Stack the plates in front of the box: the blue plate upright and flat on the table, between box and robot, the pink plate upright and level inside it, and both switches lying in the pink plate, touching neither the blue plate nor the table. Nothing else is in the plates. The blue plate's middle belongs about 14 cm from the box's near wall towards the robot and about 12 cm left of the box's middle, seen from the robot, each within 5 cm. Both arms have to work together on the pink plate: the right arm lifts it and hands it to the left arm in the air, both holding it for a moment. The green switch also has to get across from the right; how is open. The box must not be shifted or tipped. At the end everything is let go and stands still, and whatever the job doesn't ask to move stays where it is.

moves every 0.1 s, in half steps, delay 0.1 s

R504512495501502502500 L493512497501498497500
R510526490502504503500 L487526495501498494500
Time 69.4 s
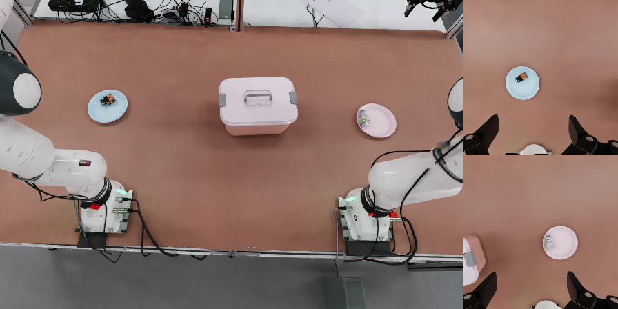C566 R655658439494600497598506483089e642609327 L387657448496600497600504504089e377609334

R521548481505506507493 L473550489503496491493
R529566471508508512493 L463568481504494485493
R527570462509510513493 L461574471505494482493
R526574453511510517493 L460574462506496481494
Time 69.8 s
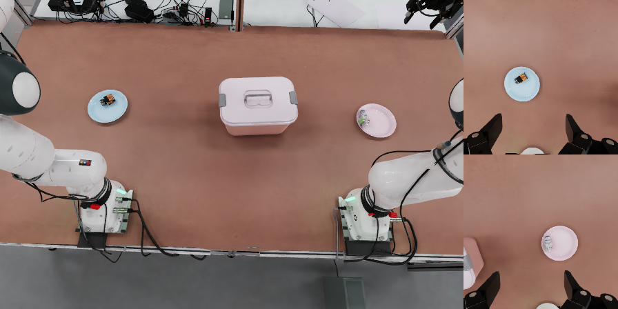C566 R660667439492600497597508479082e642609325 L382666449500600496600501507082e376609332

R524572450512508518494 L461572457508496480494
R523574448512508518494 L462574455510496479494
R513552459512504514500 L476552461508496483500
R512554460512504514494 L474552462508496483494
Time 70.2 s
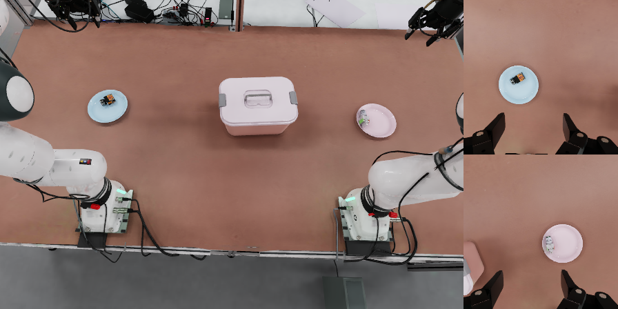C566 R664678434486599500596514474076e643609319 L376677446506600498599494510076e375609328

R513556462512506514494 L475556466509496482494
R519566460513508515494 L470566467509496482495
R514550467512506514500 L477550470509498484500
R515552465512506514494 L476552468509496484494
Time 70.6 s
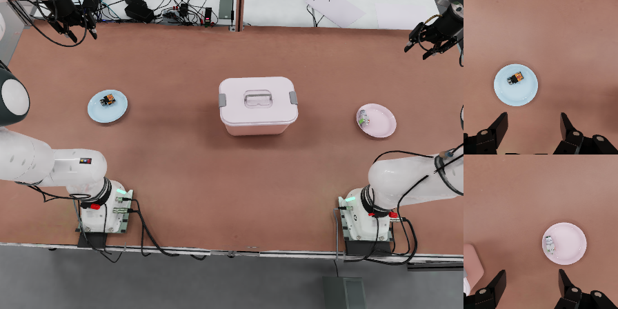C566 R669689429480598504593520470070e643608314 L370688442514599499598486513070e374608324

R515554465513506513494 L474554469509496482494
R519564463515508514495 L469562468511496480494
R513548469513506513500 L476546472509496484500
R514550467513506513494 L475550471509496484494
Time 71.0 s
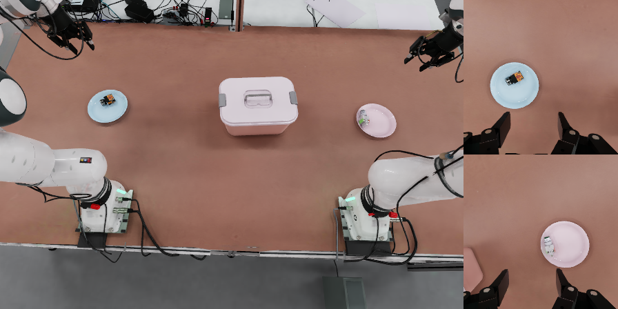C566 R672698426475597507591525467064e644608312 L365697440520598501597481516064e373608322

R516552467513506513494 L476550472510496483494
R520560465515508514494 L472560473511494480494
R514544471512506511500 L479544476510496483500
R516548470512506511494 L476550475509496484494
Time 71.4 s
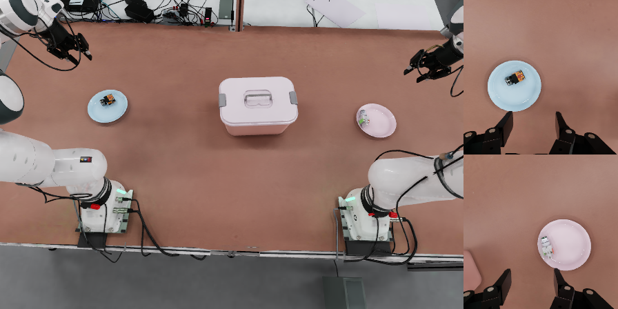C566 R677709421470595511588532464058e645608311 L359708436527596504594473518058e371609322

R517550472513508513494 L474554479509496484494
R520562469515508514494 L469564480509494482495
R518548476512506511500 L475552485509496484500
R522554475511508512494 L470558489507494486494
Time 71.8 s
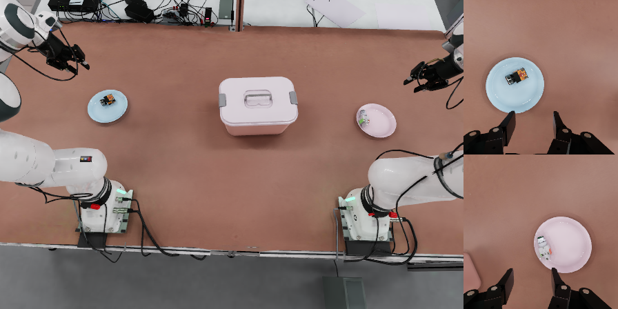C566 R680718416465592516584538462052e646609311 L355717432534594507592466520052e370609323

R524560479511508512494 L469564490507494486494
R530572477511508512494 L464574490508494483494
R526560482508506509500 L471560493508496487500
R529564483508508509494 L466562492507496488494
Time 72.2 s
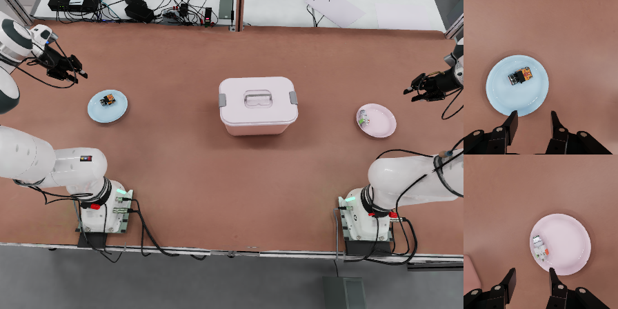C566 R683727411460589521580545460046e648609312 L350726430540591510589459522046e368609326

R529566483508508509494 L466564492507494486494
R534574479510510510494 L460572491508494483495
R529560483507508507500 L467560494507494488500
R533564480507508507494 L463566491507494488494
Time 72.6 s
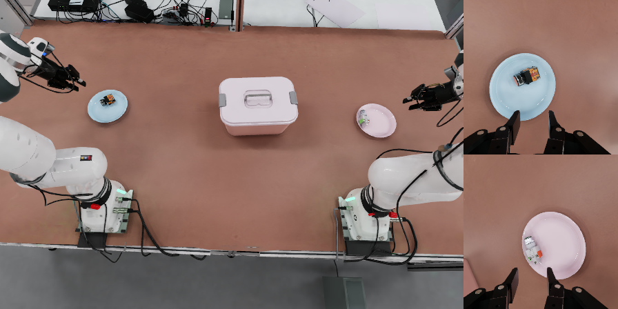C566 R686737408457587525575550457040e650609318 L345736427546588513585453524040e366610333

R533566480508508509494 L464568493507494488494
R536576475510508510494 L460576491507494486494
R533562480507506507500 L464560493507496488500
R533566477506508508494 L461564495507496488494
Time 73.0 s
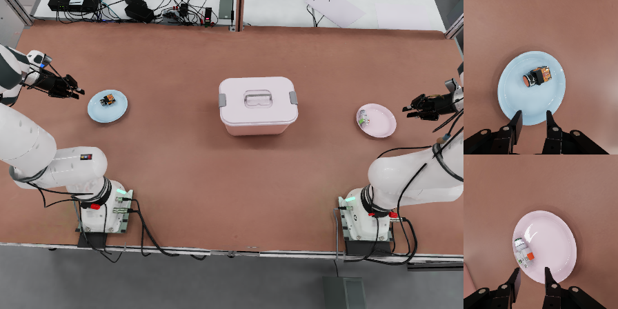C566 R690745405454584529571555456035e653610325 L341745425550585515581448526034e364612340

R531564481507508510494 L460560498507494488494
R533562485508508509494 L460560501505494487494
R531552486506504508500 L464550500504496488500
R530542491506504508500 L468544503505498489500
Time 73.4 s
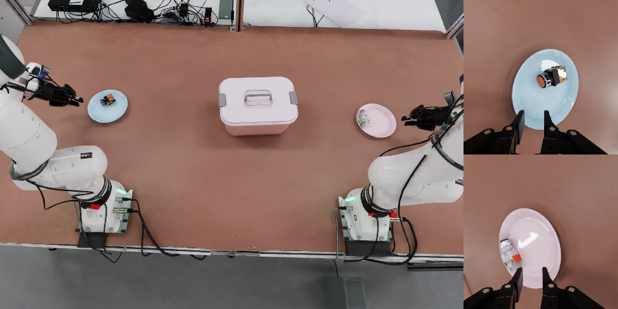C566 R693756400452581534566559454028e656613335 L336755422554582518577443528028e360615350

R527532496507502507500 L473534506505498489500
R524526500506502505500 L478528507506498491500
R522522500506502505500 L481522508506498491500
R518518502506502505500 L484518508507498493500
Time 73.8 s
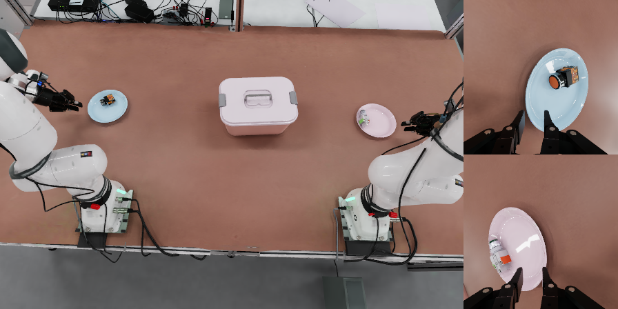C566 R696761398450579535564561453028e659616341 L333761421557580519575440529028e357618356

R516514506508502504500 L485514510507498493500
R516514506507502503500 L487512509505498494500
R515512504507502503500 L487512509505498494500
R515512504507502503500 L487512509505498494500
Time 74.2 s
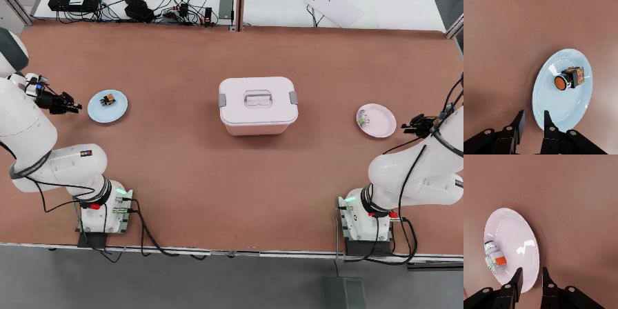C566 R697764397450578536563562453028e661618344 L331764420558579520573439529028e355620359

R512508507507500503500 L490508510507500495500
R510504508507500503500 L492504510507500495500
R508500512507500503500 L493500512507500495500
R508498512 L496496512507500495500
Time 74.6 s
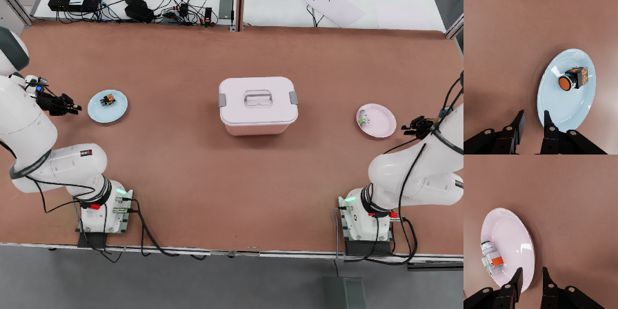C566 R698765396449578537562563453028e662619346 L330765420559578520573438529028e354621360

R506496513 L496496512505500497500
R507496510 L496496512506500498500
R506498508 L497498509
R503500505 L499498506
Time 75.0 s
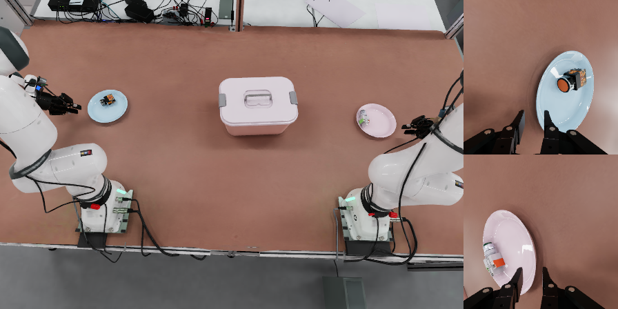C566 R699765397449577538561564454028e662619346 L330765421559577521572437528028e354622361

L498500501
hold
hold
hold
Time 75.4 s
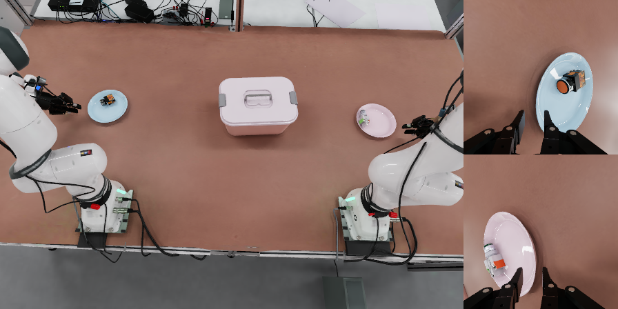C566 R699765398448576539561565455028e663619347 L330765422560577522572436527028e354622361

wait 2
R494506502500500500495 L507506503500500500495
R487514506500500500495 L513514505500500500495
R480526509499500498494 L522526507500500500494
R477534509 L528534510
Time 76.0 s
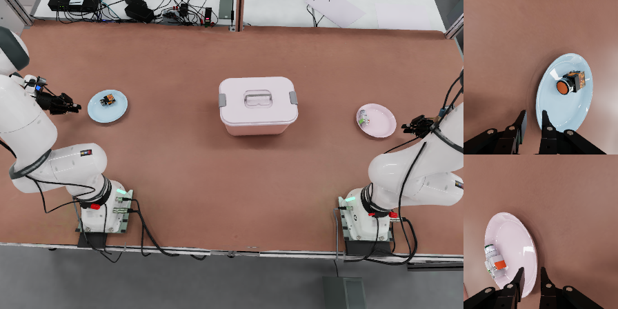C566 R698765399448576539561565455024e663620347 L330765422560577523572436527023e354622361

R477538506 L528536510
R483534500 L522532507
R489530498 L515528504
R493526497 L511524505
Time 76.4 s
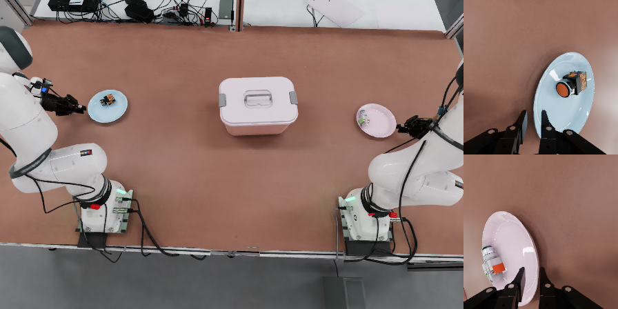C566 R695770401447575539560566455022e663621351 L334769423561576523571435527022e353624364

R494524499 L509522506
R494522499 L509524506
R496518498 L508520504
R498518497 L508520504
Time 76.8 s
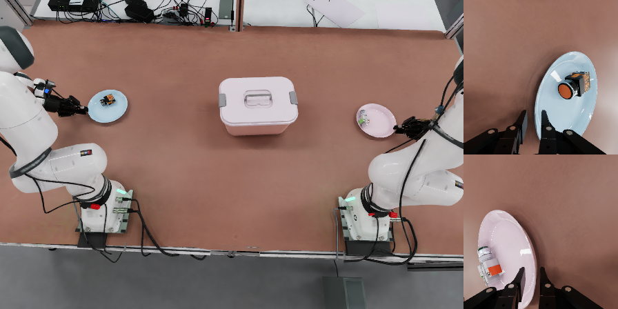C566 R693772401447575539560566455022e664623353 L335772423561576523571435527022e353625366

R499518498 L506520505
R501516497 L505516504
R501512497 L503512505
R503510498 L502510503
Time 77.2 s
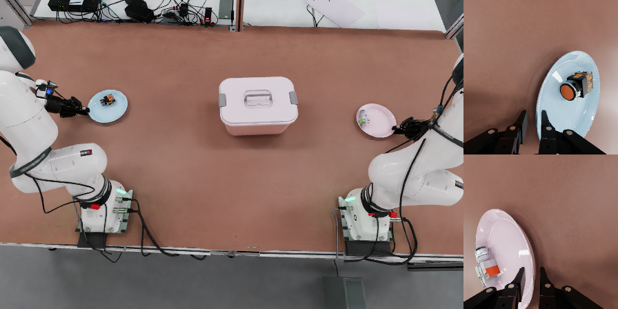C566 R692774401447575539560566455022e664623354 L336773423561576523571435527022e353626367

R503508498 L502508503
R503506498 L502506503
R505506497 L502506503
R503506498 L504506502
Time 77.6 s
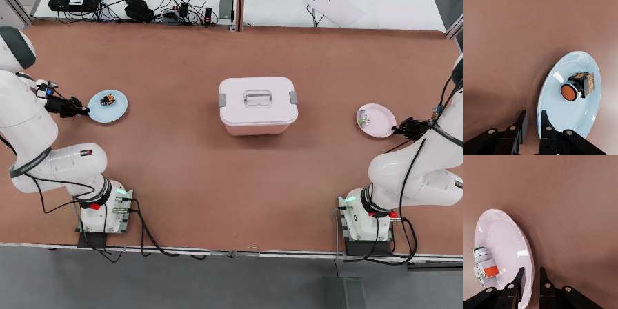C566 R693774401448576539561565455022e664624354 L335774424561576523571435527022e353626367

L504504502
L503502498
R496502498
hold
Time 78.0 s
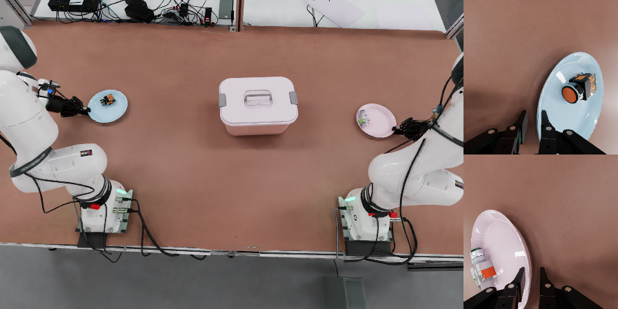C566 R693775401449577539562564454022e664624354 L336774424560577522572436527022e354626368

hold
L501498497
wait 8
R498496501
R498496501
R498496501
R498496501
R493498505 L506498501
R491500508 L511500502
R488502511501500502491 L515502504500500500491
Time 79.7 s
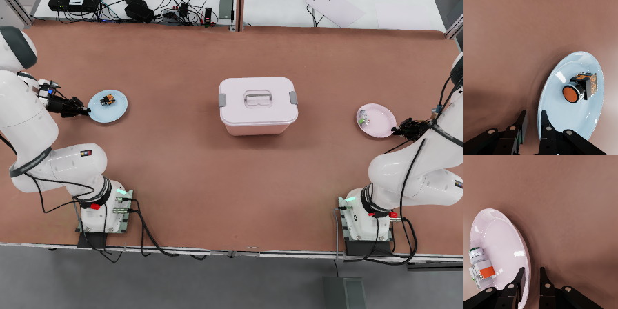C566 R693775401449577538562564454022e663624355 L336775424560577522572436527022e354626368

R487504509501500502491 L516504506500500500491
R490504507500500500484 L516506506500500500485
R492506506500500500493 L516506506500500500493
R493506505500500500487 L512506504500500500488
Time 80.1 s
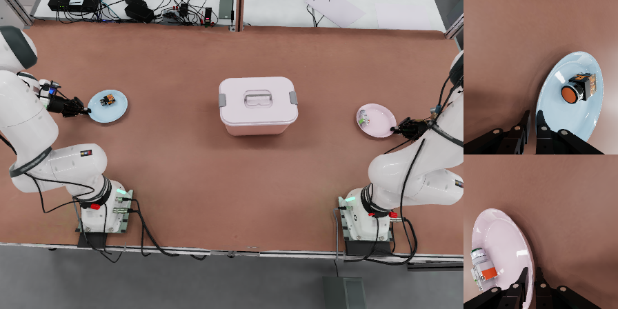C566 R691775402449577539561564454007e663624355 L337775425560577522571436528006e354626368

R495506503500500500494 L509506503498502501494
R497506502500500500494 L507506500498502501495
R497506502 L507508500
R497498502 L506500501
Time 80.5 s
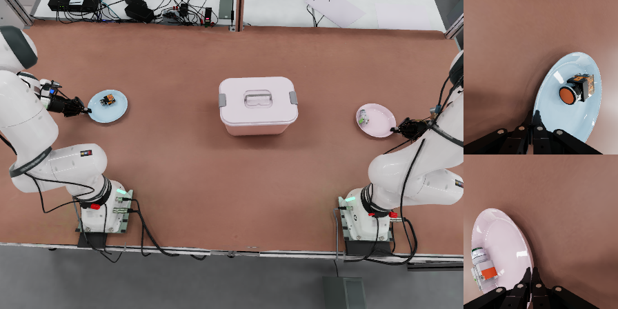C566 R691775402449577539561564454004e662623354 L337775425560576523571436528004e354626367

R497490502 L507492500
R497470502 L507472500
R497450502499498503496 L507452500500502500496
R497434502 L506436498
R497422499 L505428494
R496428498 L505434489501504497496
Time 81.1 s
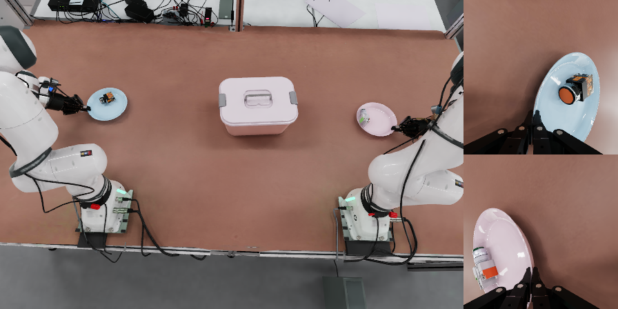C566 R692772403449577539562564455004e662622353 L337771426560577523571436528004e355624365

R492438496501502504496 L508444487
R490456492 L510462486499504496496
R490470490499502506496 L510476486498504497496
R492478488496502505496 L510482486498506497496
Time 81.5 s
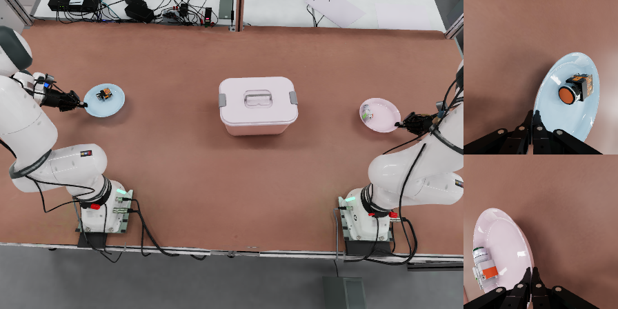C566 R692766404449576540562565456004e660619347 L337765427560576525571435528004e356621361

R494482492496500505496 L508484487496506498496
R495480493496500505496 L509484489498506497496
R497480495496500505496 L508484490498506497496
R498480497 L505484494
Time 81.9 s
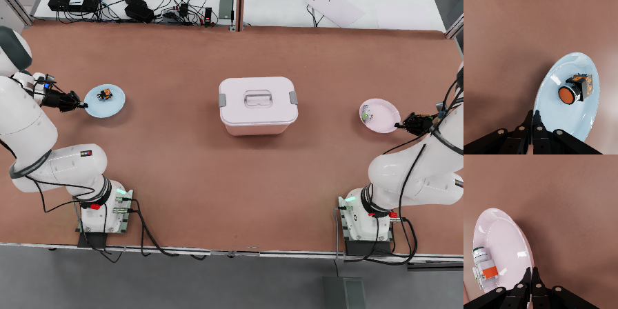C566 R691766403448576539562565455004e660618346 L338765425561576523571435528004e356621360

R497482499 L502488496
R498488501 L502492499
R498496501
hold
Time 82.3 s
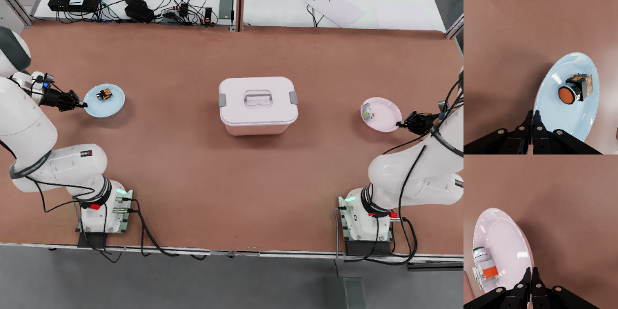C566 R691763403447575540560566455004e660617345 L338763425562575523571434527004e356620359

R499506498
R499506498
R501506497
R501504497
R502504499
R502504499
R502504499
R502504499
R502504499
R502504499
R503504501
R503504501
R503504501
R503504501
R499504498 L506502498501502502496
R493502497499496498496 L514502495501506502496
R481500494499492498496 L535502488500514500496
R470496491500488500496 L557500481500522500496
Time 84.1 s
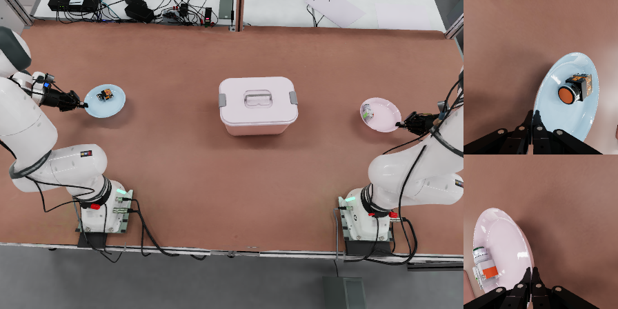C566 R690763402447575538561566455004e659617345 L340763424562576521571435526004e357620359

R456492489502484499496 L578498476503528501496
R448488487502480499496 L592492471504532499496
R447482490504480499496 L587488472504532499496
R443476491507480500496 L588486469504532499496
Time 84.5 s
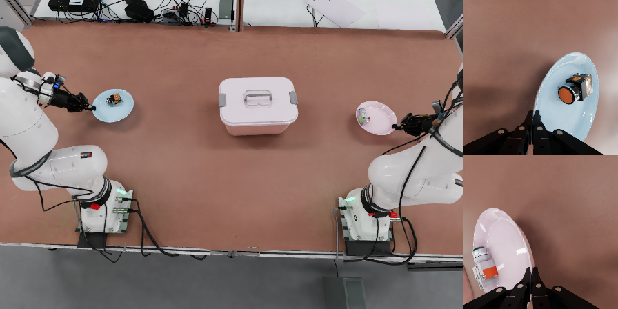C566 R685765399444576531564565459004e658617345 L351764421565575511573434517004e360619359

R439472488507478500496 L590486468506534501496
R438470487507478500496 L588488466506534501496
R435468486507478500496 L591490467506534501496
R433468487509478499496 L591490467507534500496
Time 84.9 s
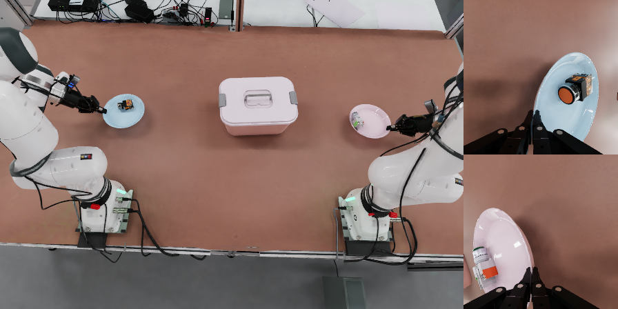C566 R677764397440576525568565465004e657616343 L365764416567575500575434505004e363618357

R435470486509478499496 L587492468507534500496
R435470486509478499496 L587492465507534500496
R437472485509476499496 L587492465506532501496
R438474487509478499496 L586492466506532501496
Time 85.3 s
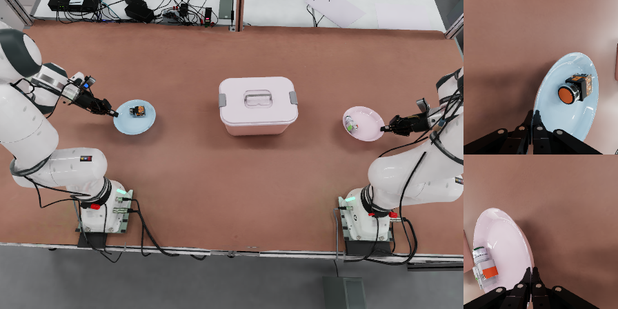C566 R669762394437576518571565473004e654614339 L378764411567574489574433493004e367616356

R438474487509478499496 L588492466506530501496
R438474487509478499496 L588492466507528500496
R439474486509476499496 L587492465507526500496
R439474486509476499496 L588494462507522500496
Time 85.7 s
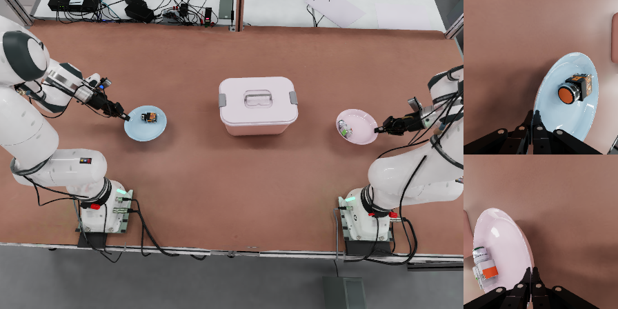C566 R661761392435575512573566480004e653613336 L390763407565574481572432484004e370615354

R439474486509478499496 L589494464506520498496
R439474486509478499496 L592492464506518498496
R454478490509484499496 L569492480506510498496
R456478492509484499496 L571492480506506498496
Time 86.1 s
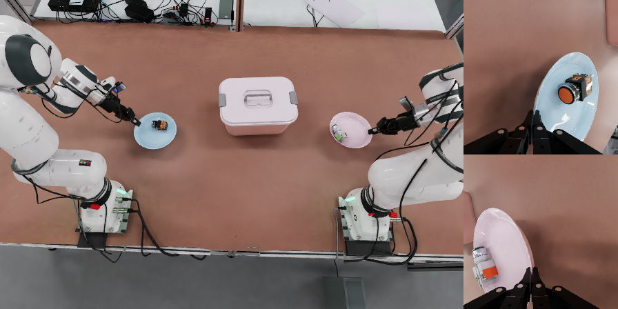C566 R653759389434575504574566490004e651611333 L404764400561574472569433474004e374614353

R454478490508482497496 L577492479506504498496
R448478487506480498496 L590492472505504497496
R456478492506484498496 L573492479
R454478490507484500496 L574492477
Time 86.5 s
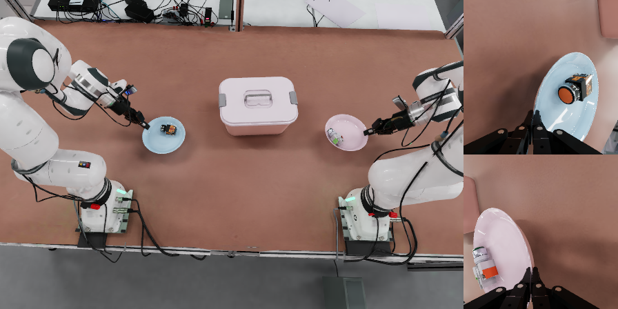C566 R647758387434575499575566497004e649611330 L415764396560574469567432470004e377614351

R452478489507484500496 L578492476504498499496
R447476486507482500496 L589492471
R454478490507486500496 L574492477
R453476488507484500496 L576492473
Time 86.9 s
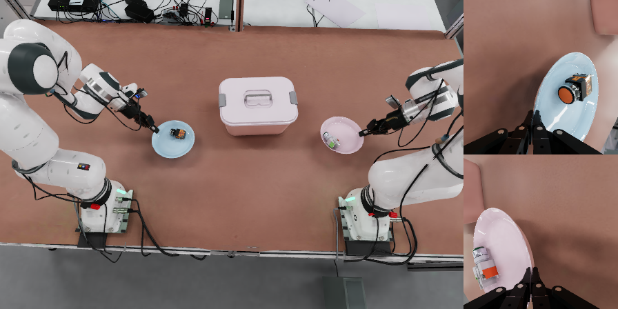C566 R641757385434575494575566503004e648610329 L425765391560574469567433469004e380614350

R453476488506484498496 L577492472503496498496
R447476486504482499496 L587492468503494498496
R453478488504486499496 L571492473503496498496
R453476488504486499496 L575492471504494499496
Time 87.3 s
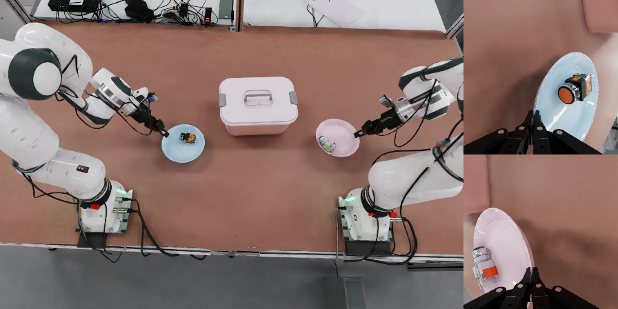C566 R635757384435575488574566510004e647610326 L436765387560574469567432469004e384613349

R452476487504484499496 L579492470504492499496
R447474486503484501496 L588492466504492499496
R453476488503486501496 L573492472503494501496
R452476487503486501496 L575494471502494499496
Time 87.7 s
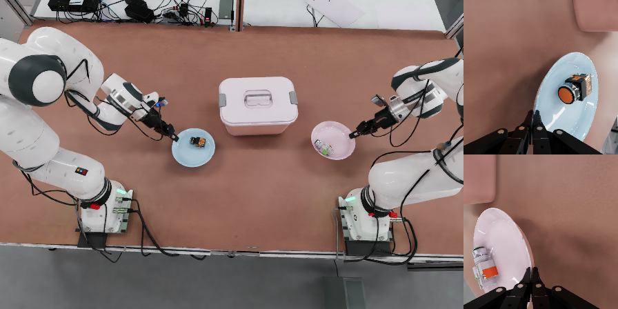C566 R629756382436575483573566517004e645609325 L447766382560574470567433469004e387613347

R451476485503486501496 L579494470502492499496
R445474484503484501496 L590496468502492499496
R454476485503486501496 L576498473502494499496
R453474484503486501496 L580500472502494499496
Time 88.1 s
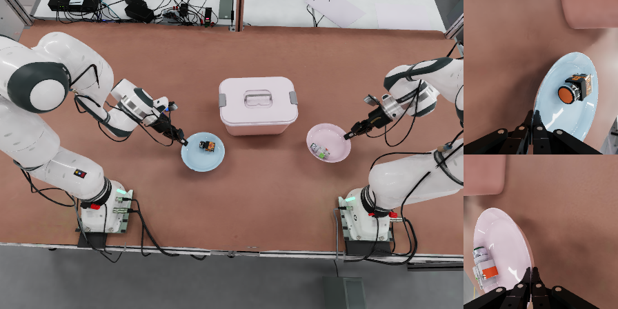C566 R623755380437575478571567523004e644609324 L457765376560574471568433470004e391613345

R450474483503484501496 L588502476501492497496
R446474481502484499496 L598504474501492497496
R455476484502488499496 L583506480499494498496
R449476482502486499496 L586514478499494498496
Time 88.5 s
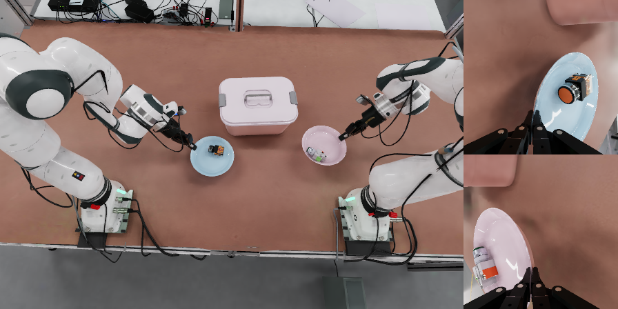C566 R618754378439574473569567528004e643609323 L466765372561575473568433470004e393613344

R440474480503484501496 L591522477497492499496
R446476481503486501496 L581522481496492498496
R435474479503486501496 L580530479498494497496
R425474479503486501496 L575536483498494497496
